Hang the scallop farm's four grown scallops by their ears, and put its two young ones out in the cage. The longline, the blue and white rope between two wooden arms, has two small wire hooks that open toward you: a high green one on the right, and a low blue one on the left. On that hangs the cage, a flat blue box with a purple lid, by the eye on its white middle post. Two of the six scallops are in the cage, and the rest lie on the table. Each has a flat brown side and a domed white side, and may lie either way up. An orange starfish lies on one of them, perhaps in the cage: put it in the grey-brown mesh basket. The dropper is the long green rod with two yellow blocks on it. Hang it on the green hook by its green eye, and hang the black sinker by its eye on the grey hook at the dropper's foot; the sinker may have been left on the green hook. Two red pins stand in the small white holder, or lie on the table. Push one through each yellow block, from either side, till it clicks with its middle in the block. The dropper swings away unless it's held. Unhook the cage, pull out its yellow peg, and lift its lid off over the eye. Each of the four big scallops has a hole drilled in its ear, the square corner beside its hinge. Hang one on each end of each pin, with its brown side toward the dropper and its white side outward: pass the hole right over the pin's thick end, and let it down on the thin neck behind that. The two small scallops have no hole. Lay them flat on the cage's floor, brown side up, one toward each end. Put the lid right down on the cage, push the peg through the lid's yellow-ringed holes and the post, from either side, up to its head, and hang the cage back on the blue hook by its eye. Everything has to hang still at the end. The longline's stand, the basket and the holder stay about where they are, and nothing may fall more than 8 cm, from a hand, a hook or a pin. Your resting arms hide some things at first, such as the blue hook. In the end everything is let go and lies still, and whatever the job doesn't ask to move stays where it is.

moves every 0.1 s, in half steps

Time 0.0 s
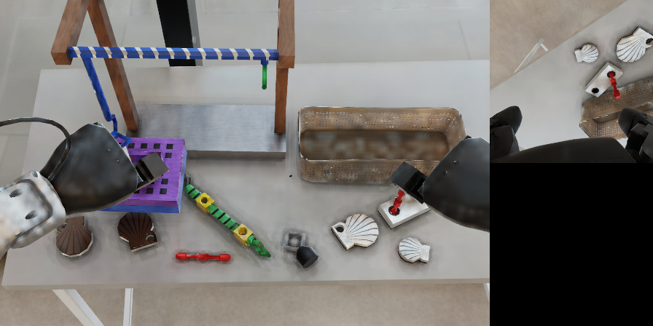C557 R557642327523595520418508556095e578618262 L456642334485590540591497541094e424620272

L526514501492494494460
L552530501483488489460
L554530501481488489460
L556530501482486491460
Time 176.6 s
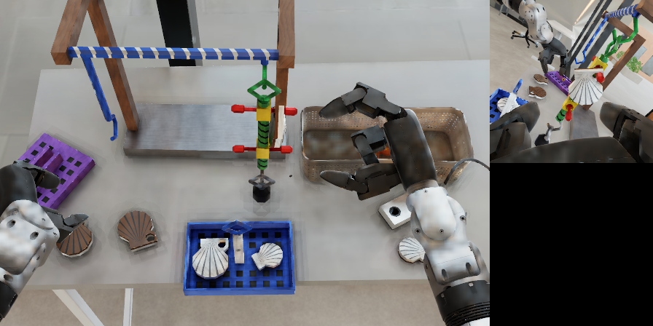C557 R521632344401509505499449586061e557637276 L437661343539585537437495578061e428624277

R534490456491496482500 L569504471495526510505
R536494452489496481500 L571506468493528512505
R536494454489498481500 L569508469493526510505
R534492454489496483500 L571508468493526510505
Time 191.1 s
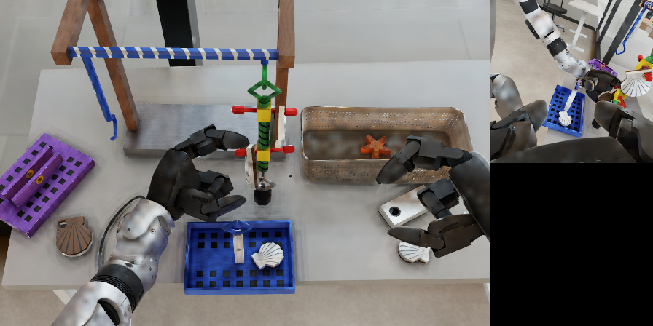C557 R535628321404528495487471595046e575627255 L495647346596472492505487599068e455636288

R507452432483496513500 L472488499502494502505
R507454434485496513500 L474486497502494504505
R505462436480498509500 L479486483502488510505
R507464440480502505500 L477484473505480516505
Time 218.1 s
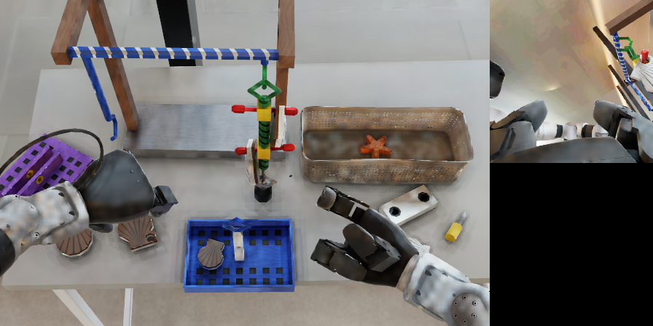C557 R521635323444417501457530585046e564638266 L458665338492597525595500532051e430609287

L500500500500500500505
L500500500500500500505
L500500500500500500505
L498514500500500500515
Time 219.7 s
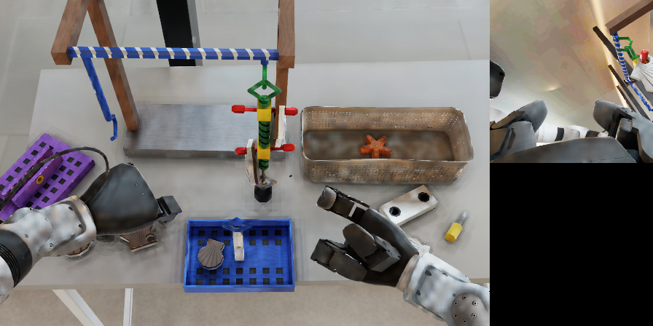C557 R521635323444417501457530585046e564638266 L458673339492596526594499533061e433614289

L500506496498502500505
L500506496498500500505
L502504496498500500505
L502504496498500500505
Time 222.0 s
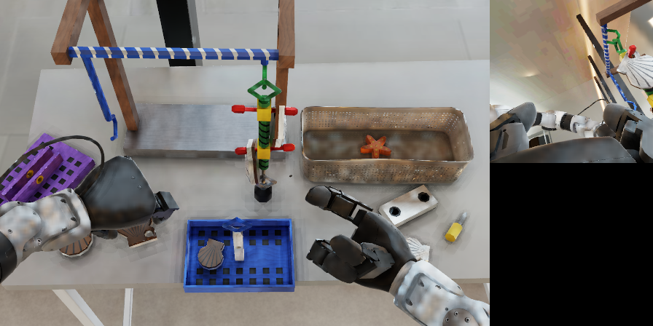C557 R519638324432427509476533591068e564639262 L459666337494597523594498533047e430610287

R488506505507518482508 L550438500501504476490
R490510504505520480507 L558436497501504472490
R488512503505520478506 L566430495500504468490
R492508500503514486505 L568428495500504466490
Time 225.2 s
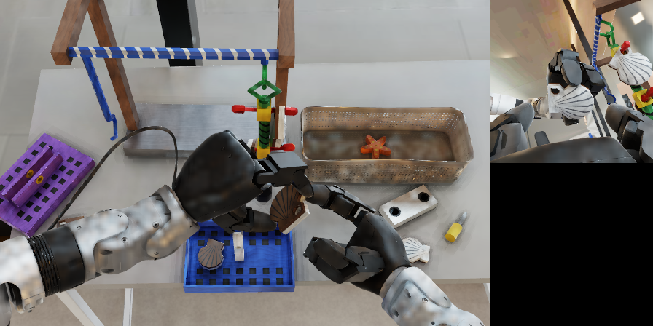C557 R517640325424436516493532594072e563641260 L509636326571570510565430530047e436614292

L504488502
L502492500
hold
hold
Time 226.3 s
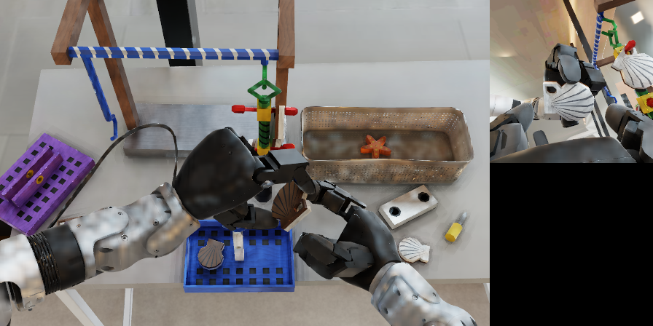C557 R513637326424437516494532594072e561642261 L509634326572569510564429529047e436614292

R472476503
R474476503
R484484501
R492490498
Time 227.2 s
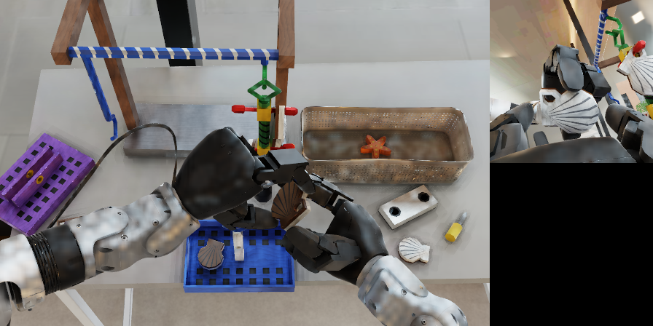C557 R509634326424437516493532594072e560642263 L509634326572569510564429529047e436614292

hold
hold
R500498500500500500460
R500500500500500500460
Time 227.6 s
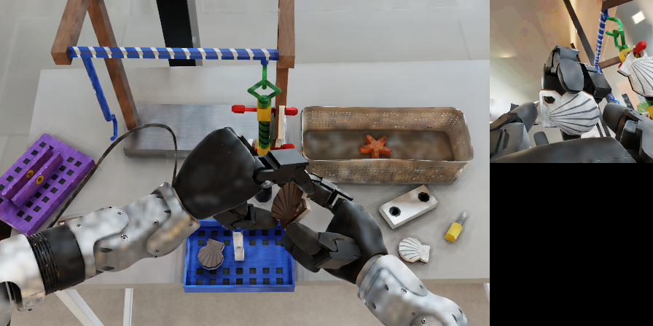C557 R509634326424437516493532594066e560642263 L509634326572569510564429529047e436614292

R500500500500500500460
R500500500500500500460
R500500500500502500460
R500500500500502500460
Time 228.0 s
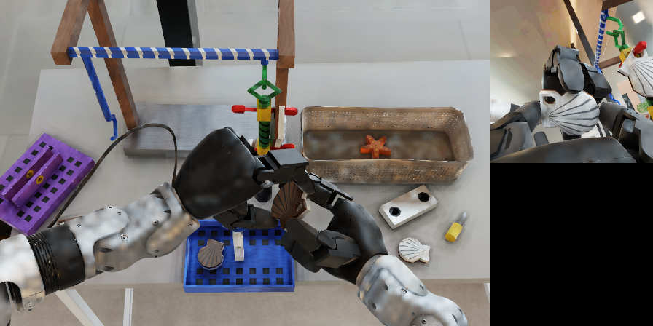C557 R509634326424437516493532594056e560642263 L509634326572569510564429529047e436614292

hold
hold
hold
hold
L500502500500500500523
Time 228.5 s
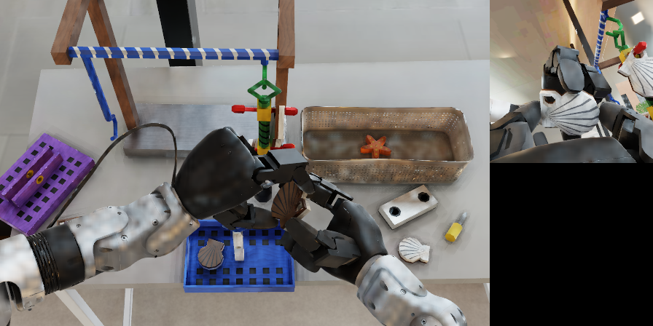C557 R509634326424437516493532594056e560642263 L509634326572569510564429529047e436614292

L500502500500500502523
L500502500500500502519
L500502500500500500513
L500502500500498500509
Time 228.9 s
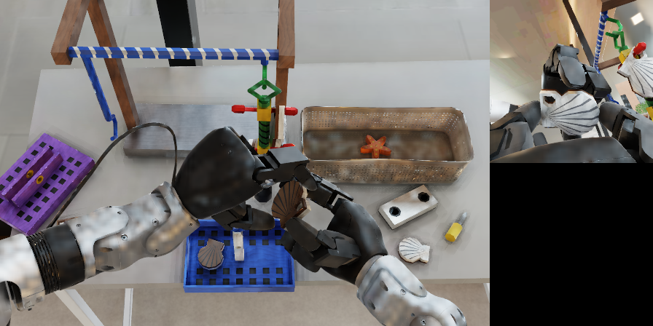C557 R509634326424437517494532594056e560642263 L509634326572569511564429529058e436614292

L500502500500500500507
L500502498500500500506
L500502498500500500506
L500502500500500500506
L486488503500500500505
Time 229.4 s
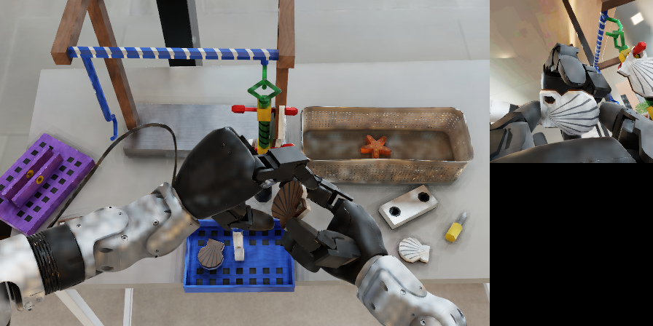C557 R509634326424437517494532594056e560642263 L509634326571569511564429529059e436613292

R502500500500498498490 L470476505498500500505
R510500500498496492490 L450462508498500500505
R516498501497496488490 L442450507500502498505
R524494505497494484490 L432450507500502498505
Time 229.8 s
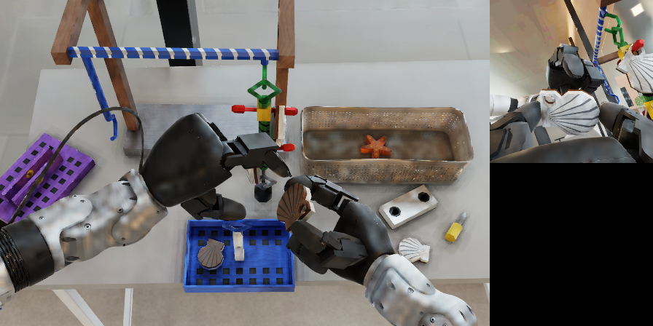C557 R511635326420441516493534594056e562640264 L500629327571570511565430530059e431609288

R528496509495494480490 L430452509500502496505
R528498509495494480490 L438460509500500496505
R521502515495494480490 L440460507500502496505
R519506525493494476490 L432460507500500498505
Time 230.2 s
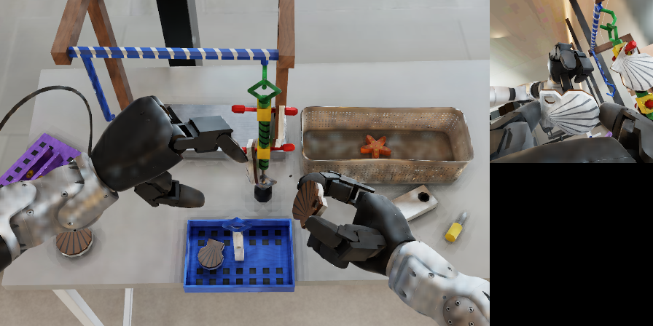C557 R515635327413453513494537593056e566635266 L489623328571570510565430529059e427605284

R517508529493494476490 L432460509502500498505
R512520541491492472490 L456470506502500498505
R509528554488490469490 L482482505502500496505
R509534566488490461490 L494490504500498498505
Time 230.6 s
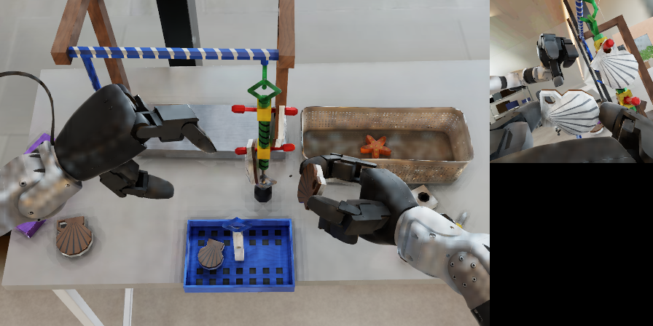C557 R515637335405468508494542591056e566629275 L482620329571570509565430528059e426603282

R509542566486490459490 L494492504500498498505
R511542562486492461490 L496492504500498498505
R513540553488494467490 L496492504500498498505
R514532545491498470490 L496494504500498498505
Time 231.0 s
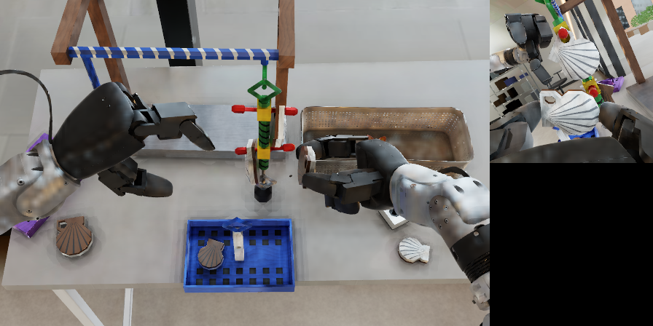C557 R515642344401489503497548587056e560622286 L482619329572569509565429529059e426602282

R514518531495500480490 L498496502500498500505
R513512525497500484490 L498498502500498500505
R511508525497500486490 L500500500500500500505
R507504528499498486490 L500500500500500500505
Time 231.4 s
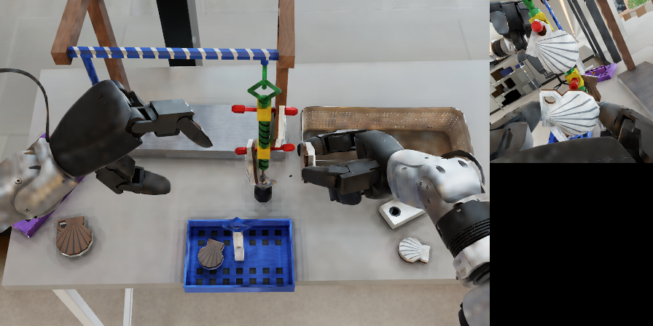C557 R516646348400498501499552586056e556619291 L482619330571569510564429530059e426602282

R509504526499500488490 L500500500500500500505
R511504523499500488490 L502500498500500500505
R511502523499500488490 L502500500500500500505
R509500524501500488490 L500500500500500500505
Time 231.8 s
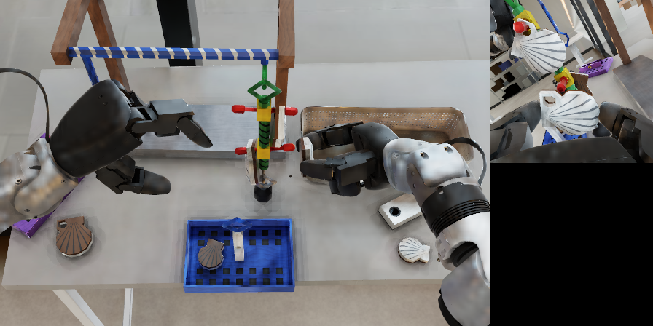C557 R515647350400503499500553585056e552617294 L482619330571569511564429530059e426602282

R511500519502502490490 L500500500500500500505
R511498513502502494490 L500500500500500500505
R510494509 L500500500500500500505
R506490510 L500500500500500500505
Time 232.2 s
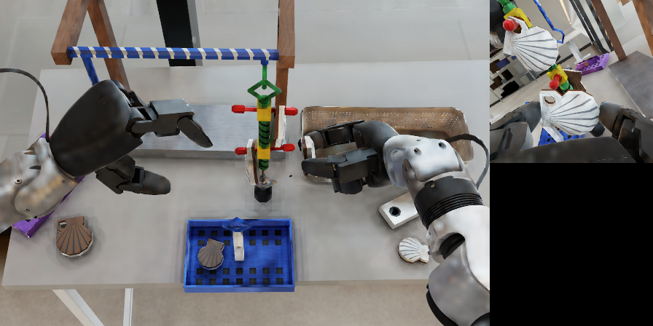C557 R516648352400506499502554584056e549616295 L482619330571569511564429530059e426602282

R504488510 L500500500500500500505
R504488510 L500500500500500500505
R504492506 L500500500500500500505
R502496502 L500500500500500500505
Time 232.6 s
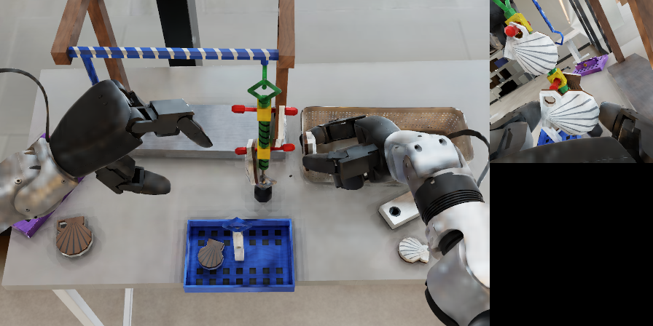C557 R517647353400507499503553585056e548615295 L482619330571569511564429530060e426602282

L500500500500500500505
L500500500500500500505
L500500500500500500505
L500500500500500500505
R490500500 L500500500500500500505
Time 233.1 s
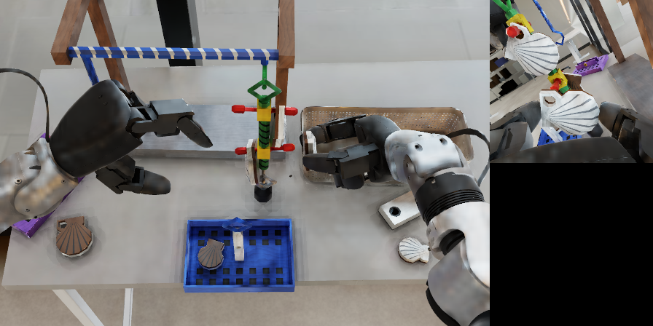C557 R517647353400507499503553585056e548615296 L482619330571569511564429530060e426602282

R476500501498500500490 L500500500500500500505
R468500500 L500500500500500500505
R468500500 L500500500500500500505
R474502501 L500500500500500500505
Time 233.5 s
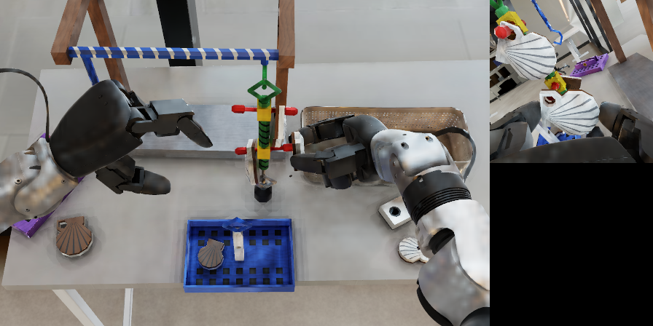C557 R512647353400508498503553585056e546615296 L482619330571569511564429530060e426602282

R474502499 L500500500500500500505
R482500501 L500500500500500500505
R486500501 L500500500500500500505
R480500499 L500500500500500500505
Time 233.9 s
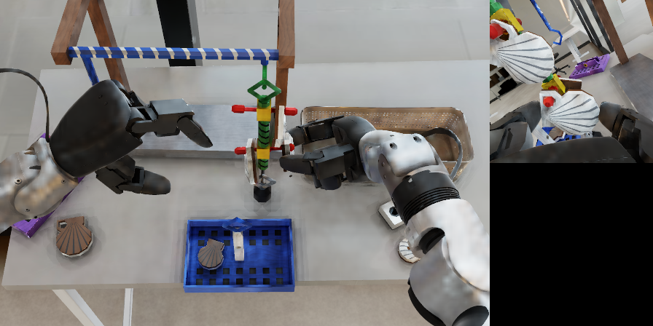C557 R510648353400508498503553585056e545615296 L482619330571569511564429530060e426602282

R484500499 L500500500500500500505
R488502499 L500500500500500500505
R488504499 L500500500500500500505
R488502499 L500500500500500500505
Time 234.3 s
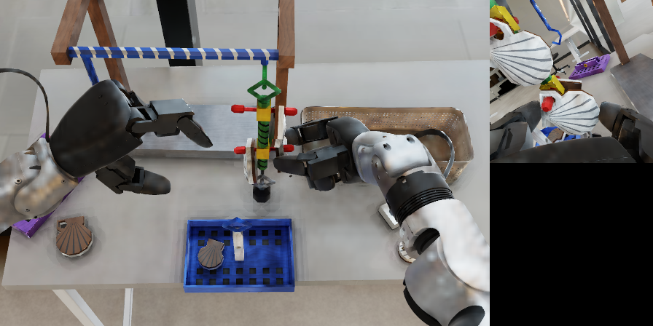C557 R507648353400508498503553585056e544615297 L482619330571569511564429530060e426602282

R494502500 L500500500500500500505
L500500500500500500505
L500500500500500500505
L500500500500500500505
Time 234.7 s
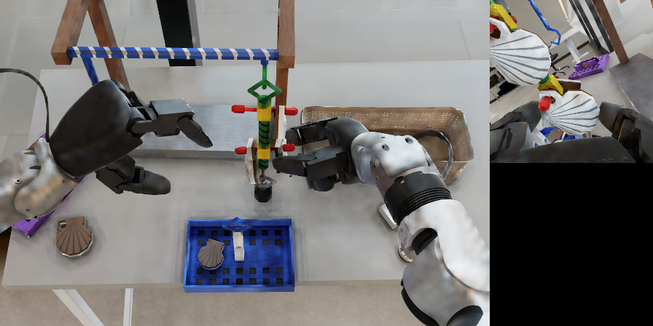C557 R507648353400508499503553585056e543616297 L482619330571569511564429530060e426602282

L500500500500500500505
L500500500500500500505
L500500500500500500505
L500500500500500500505
R500500500500498502523 L500500500500500500505
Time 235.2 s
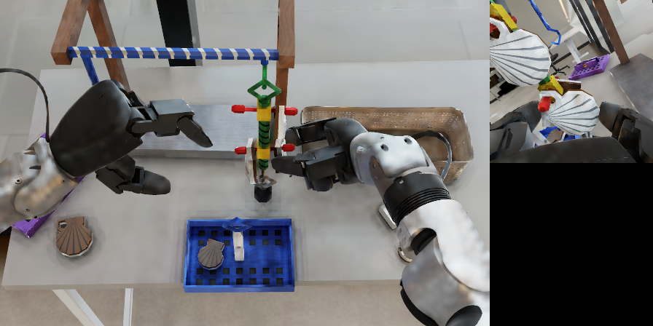C557 R507648353400507499503553585056e543616297 L482619330571569511564429530060e426602282

R500500500500498502523 L500500500500500500505
R500500500500500500519 L500500500500500500505
R500502498500500498512 L500500500500500500505
R500502498498500498509 L500500500500500500505
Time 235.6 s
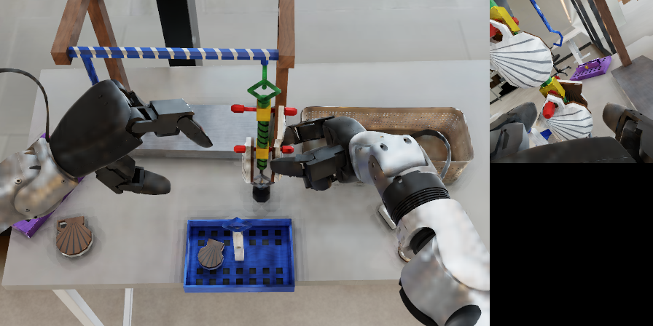C557 R506648353400507498502553585066e543615297 L482619330571569511564429530060e426602282

R502504498498500500507 L500500500500500500505
R504504500498500500506 L500500500500500500505
R500502500500500500505 L500500500500500500505
R500502500500500500505 L500500500500500500505
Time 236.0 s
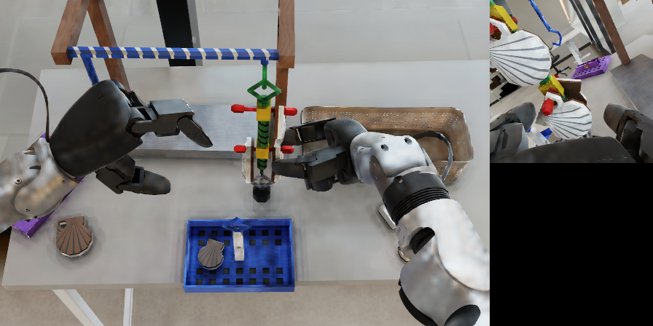C557 R507648353400506498502554584069e543615297 L482619330571569511564429530060e426602282

R520498501502500498505 L500500500500500500505
R540496500502500498505 L500500500500500500505
R552498497506496494505 L500500500500500500505
R548504492509490490500 L500500500500500500505
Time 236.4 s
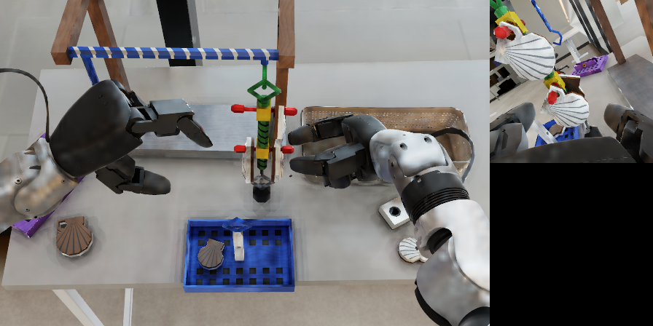C557 R513647353400508499503552585069e546615296 L482619330571569511564429530060e426602282

R539508488515482485500 L500500500500500500505
R531510484521478481500 L500500500500500500505
R525514483525476477500 L500500500500500500505
R523512483527474475500 L500500500500500500505
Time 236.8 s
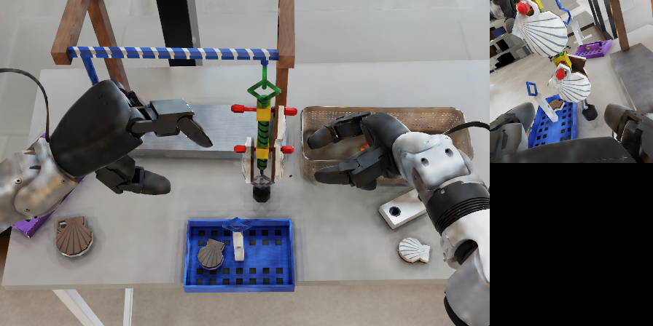C557 R520649351403521488498541591069e553616294 L482619330571569511564429530060e426602282

R519512483529472475500 L500500500500500500505
R523512483527472477500 L500500500500500500505
R523514483527472477500 L500500500500500500505
R523514485527474477500 L500500500500500500505
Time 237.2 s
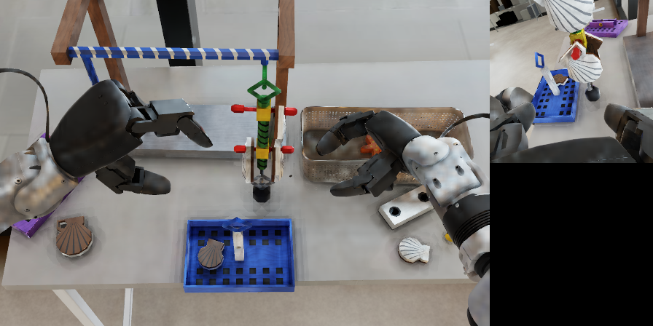C557 R524651348409535478488528595069e556616291 L482619330571569511564429530060e426602282

R523512485529474475500 L500500500500500500505
R523512483529474475500 L500500500500500500505
R525512485529476475500 L500500500500500500505
R523512485529474477500 L500500500500500500505
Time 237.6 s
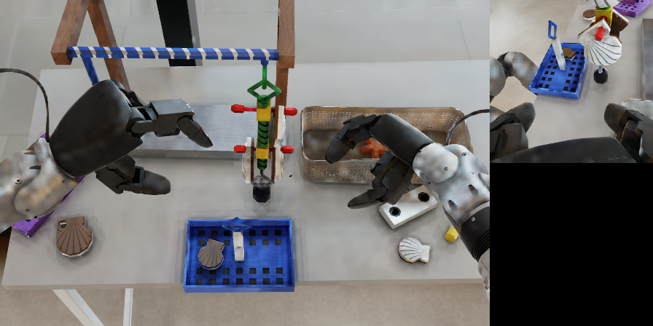C557 R528653345421555472475514596069e561616289 L482619330571569511564429530060e426602282

R525512487529474477500 L500500500500500500505
R525512487529474477500 L500500500500500500505
R527512485529476477500 L500500500500500500505
R527512485529476477500 L500500500500500500505
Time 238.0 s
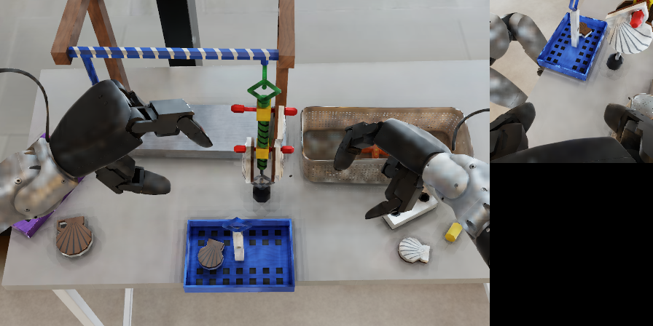C557 R532655342435570470461503592069e564616286 L482619330571569511564429530060e426602282

R527512485529476477500 L500500500500500500505
R525512487529474477500 L500500500500500500505
R527512485529474475500 L500500500500500500505
R527512485529476475500 L500500500500500500505
